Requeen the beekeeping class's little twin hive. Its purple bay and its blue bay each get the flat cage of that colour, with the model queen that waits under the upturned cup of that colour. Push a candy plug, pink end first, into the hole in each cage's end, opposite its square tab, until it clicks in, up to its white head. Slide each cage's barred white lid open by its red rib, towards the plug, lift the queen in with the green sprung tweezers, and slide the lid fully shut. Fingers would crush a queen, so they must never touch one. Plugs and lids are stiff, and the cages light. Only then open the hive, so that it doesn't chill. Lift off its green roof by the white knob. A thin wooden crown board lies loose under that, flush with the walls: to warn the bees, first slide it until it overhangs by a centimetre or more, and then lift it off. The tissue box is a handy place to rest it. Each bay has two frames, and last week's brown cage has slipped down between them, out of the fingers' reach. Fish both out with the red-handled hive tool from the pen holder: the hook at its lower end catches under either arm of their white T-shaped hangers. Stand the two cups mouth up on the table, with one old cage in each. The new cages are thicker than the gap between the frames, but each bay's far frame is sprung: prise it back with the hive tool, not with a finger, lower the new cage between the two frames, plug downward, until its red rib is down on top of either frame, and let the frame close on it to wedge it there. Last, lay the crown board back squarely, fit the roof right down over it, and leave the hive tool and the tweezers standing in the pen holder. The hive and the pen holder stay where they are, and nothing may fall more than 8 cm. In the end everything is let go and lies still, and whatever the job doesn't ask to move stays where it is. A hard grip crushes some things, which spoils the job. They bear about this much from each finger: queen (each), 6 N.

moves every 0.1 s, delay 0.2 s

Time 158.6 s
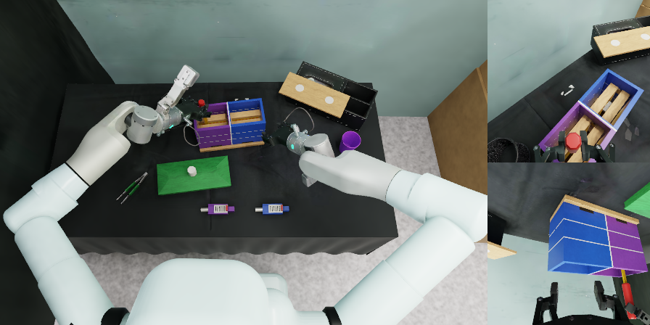C568 R521744371462570560416500446047e596659283 L470739392548564560578500437019e387690293

L500483501
L500478501
L500475501
L500473501
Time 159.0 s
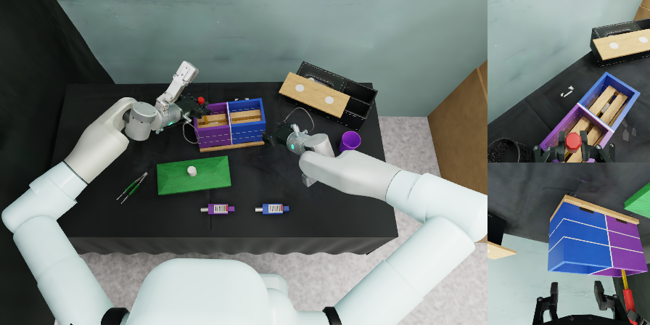C568 R521744371462570560416500446047e596659283 L470734392548565559578500437019e387688293

L500473501
L500473501
L500473501
L500474500
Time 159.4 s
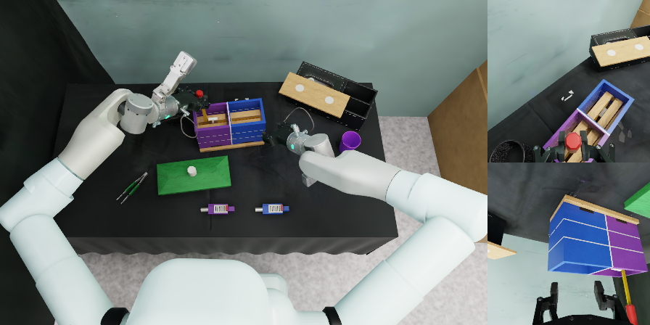C568 R521744371462570560416500446047e596659283 L470724392548565559578500437019e387685294

L500474501
L500473501
L500473501
L500483501
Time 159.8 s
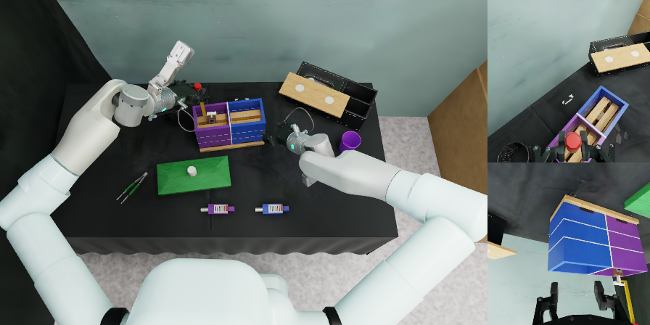C568 R521744371462570560416500446047e596659283 L470715392548565559578500437019e387681294

L500493501
hold
hold
hold
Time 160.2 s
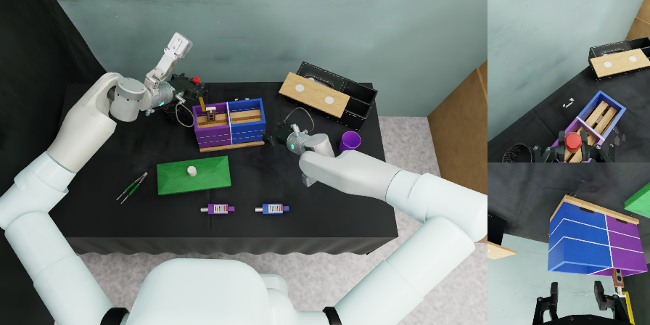C568 R521744371462570560416500446047e596659283 L470710392548564560578500437019e388680294

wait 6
R476500507500506500500
R453500514500511500500
R433499514500510500500e453513541
R434501515499510500500e448517538
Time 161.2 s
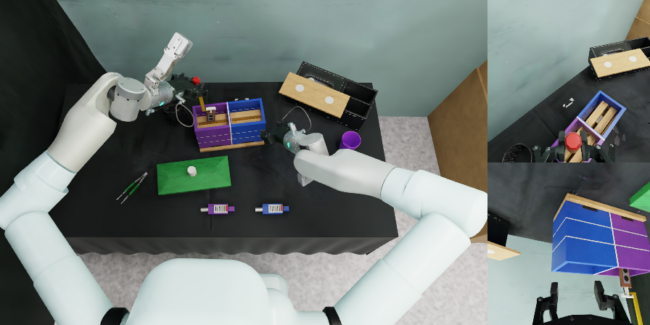C568 R513744374468571563411500455047e589660288 L470710392548564560578500437019e388680294

R434503514499511501500
R434502515500511501500
R436503516500510501500
R438504517501510501500
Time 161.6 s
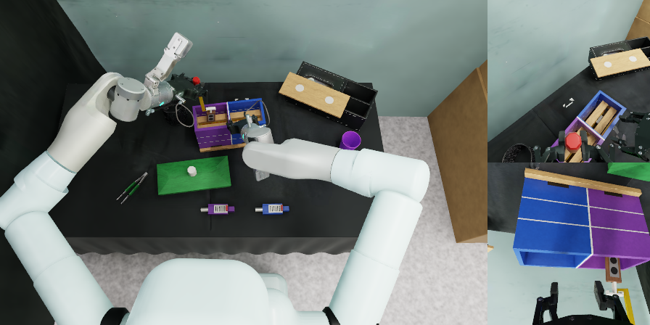C568 R490745381480571568404500471047e568665302 L470710392548564560578500437019e388680294

R459510517501506500500
R478516515e474524505
R495515514e490522503
R496513510
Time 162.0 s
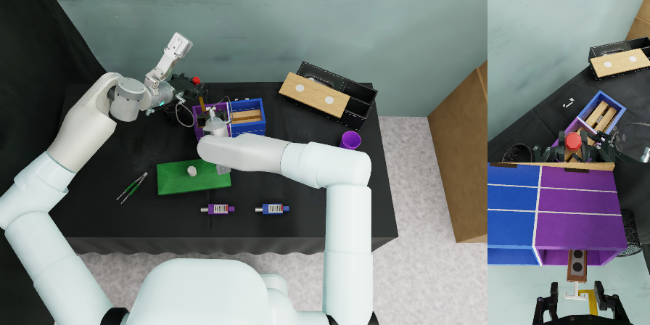C568 R474748389486570570402501480047e549671307 L469710392548564560578500437019e388680294

R496507504
R497502501
R498500499
R498499499
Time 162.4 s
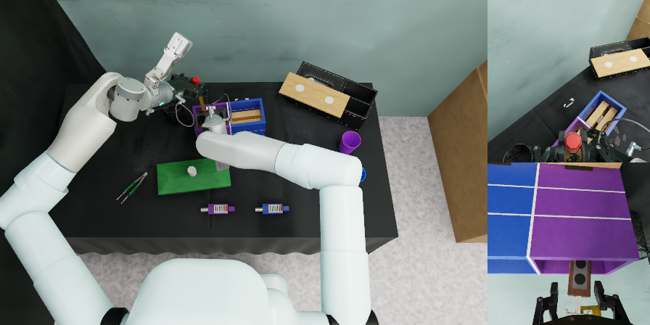C568 R473751391486570570402500480047e547676308 L469710392548564560578500437019e388680294

R498500499
R498500499
R498500499
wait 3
R500500500500501501460
R500499500500501501460
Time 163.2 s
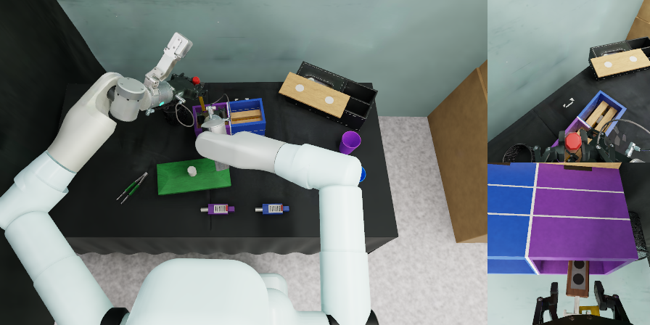C568 R473751391486570570402500480047e547676308 L470710392548564560578500437019e388680294

R500500500500500500464
R500500500500500500472
R501500500500500500472
R501500500500500500472
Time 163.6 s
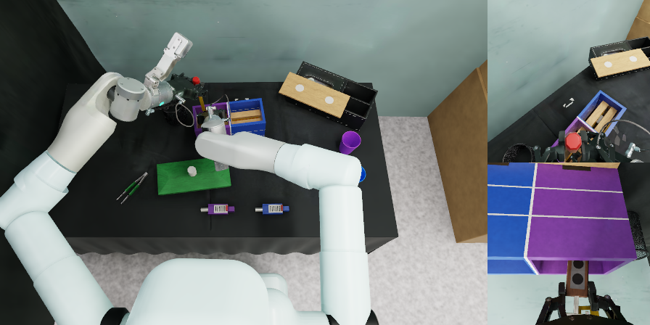C568 R473751391486570570402500480028e547676308 L469710392548564560578500437019e388680294

R501496495 L498501502
R501493491 L495503503
R501483489 L492504507
R501474490 L491504509
R516467492500502500490 L518507507
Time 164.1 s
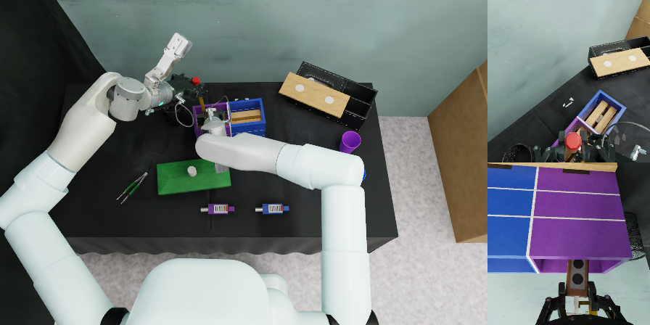C568 R473749388486571570402500480028e550673307 L469711393549564559577500437019e389680295

R530465493500504500490e532486495 L548510503
R551467496500507500490e545488491 L568513498
R561471496500508501490 L566513500
R570479497499509501490 L541513501
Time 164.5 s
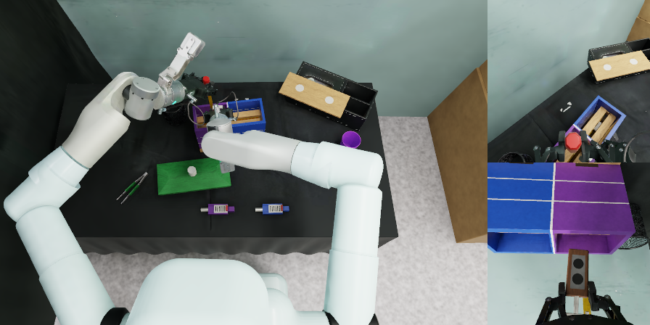C568 R484736385490571570401501486028e560668304 L483715395548564560578501437019e395682299

R572484496500509501490 L517513500
R574492496500510500490 L499517502
R575499495500510499490 L498520502
R575504496500510500490 L498522501
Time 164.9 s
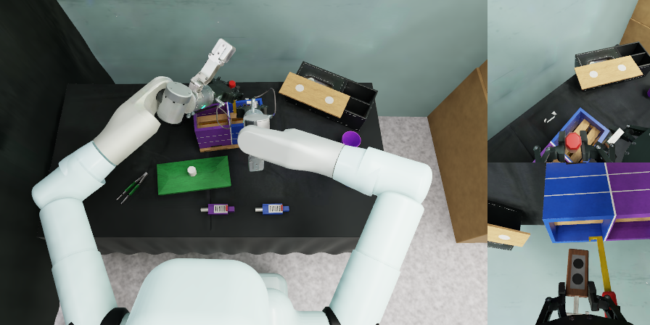C568 R512730383498571570400499498028e580665297 L494720395549564560578500437019e403685304

R574508495500510500490 L498522500
R574514495500510500490 L498514500
R572517494500510500490 L498506500
R572523494499510500490
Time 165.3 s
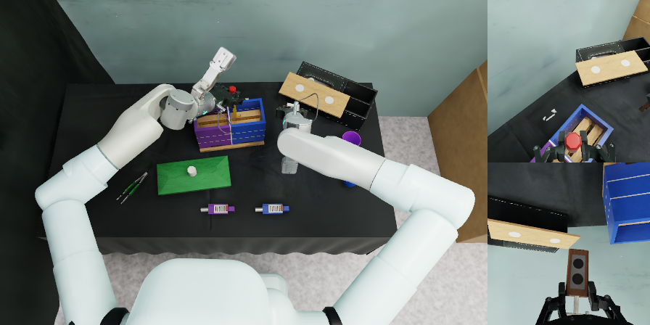C568 R541733381508571570401500511028e595667286 L493727395548564559578500437019e403687303

R570527494500509500490
R568534494500509499490e523522475
R567539494500510500490e519523478
R555538494499508501490
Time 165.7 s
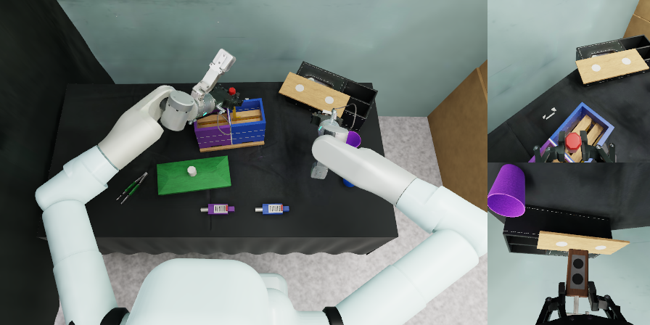C568 R568742380517570569403500523028e606672276 L493727395548564560578500437019e403688303

R548534494499507500490
R534525496500505499490
R526520496500504499490
R513511498
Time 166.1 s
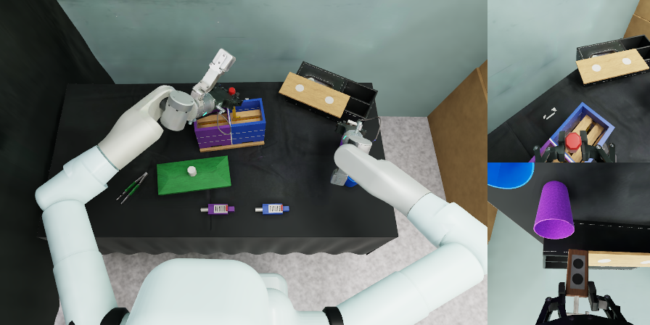C568 R586755378523570568405499532028e610678271 L493727395548564560578500437019e403688303

R507505499
hold
hold
hold
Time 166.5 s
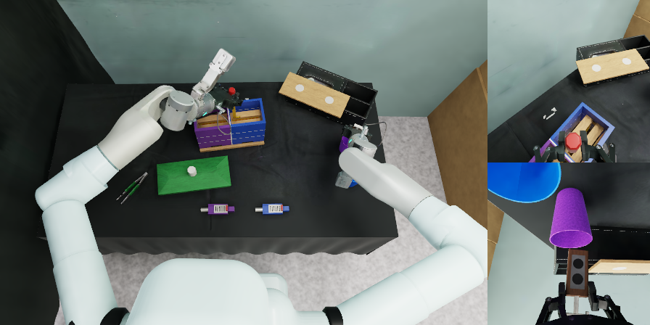C568 R590757378524570567406500534028e610679270 L493727395548564560578500437019e403688303

hold
R502503500 L500503500
R503505500 L500506500
R504507500 L500508500
R503508500 L500508500
R502508500 L500508499
R500508500 L500508499
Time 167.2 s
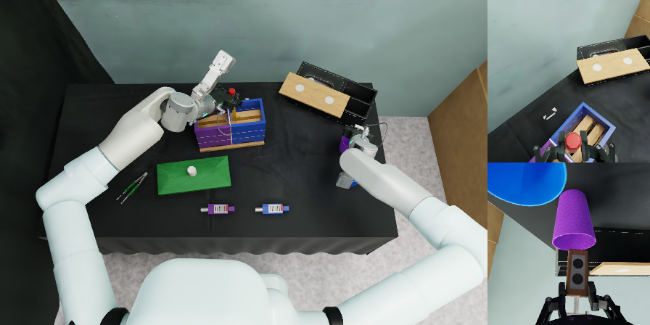C568 R591759378524570567406500534028e610679270 L493729395548564560578500437019e403689303

R500508500 L500509499
R500508500 L500509500
R500508499 L500509500
R500508500 L500508500
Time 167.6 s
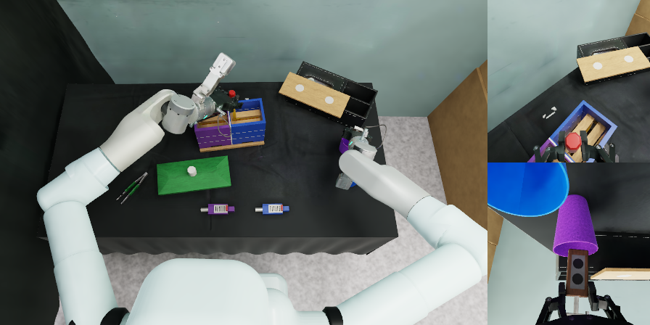C568 R591762378524570567406500534028e610680271 L493732395548564560578500437019e403690303

R500509500 L501508499
R500508500 L501509499
R499508499 L501509500
R499508500 L501509500
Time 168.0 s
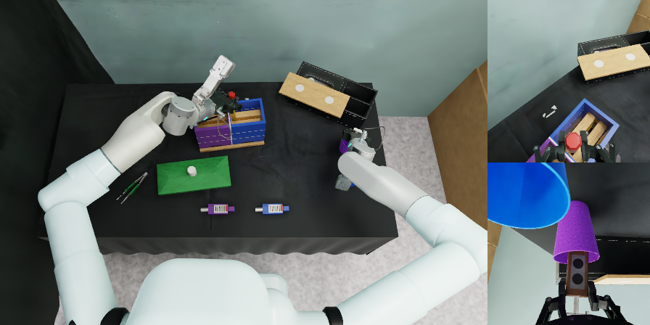C568 R591765378524570567406500534028e609681272 L493734395548564560578500437019e403691303

R500508500 L501508500
R500508500 L501508499
R500508499 L501508499
R500509499 L502509500
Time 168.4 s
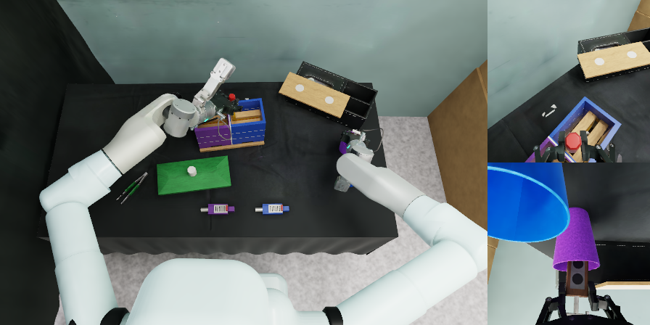C568 R591768378524570567406500534028e609682273 L493737395548564560578500437019e403692303

R500509500 L504506500
R500508500 L507503500
R499508500 L508501500
R500508500 L508501501
